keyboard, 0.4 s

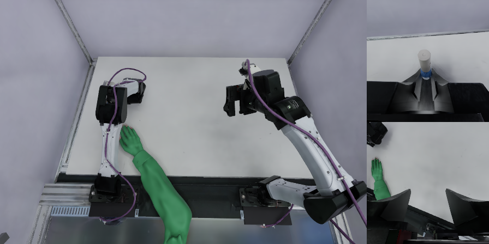R 188 658 446, -32 65 69, 94 13 31, 88. L -397 913 619, -97 22 6, 7 4 100, 21. Camera 933, -1 87 49, 100 1 0

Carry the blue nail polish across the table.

L> d3 r12 s2 k1 l1 x21
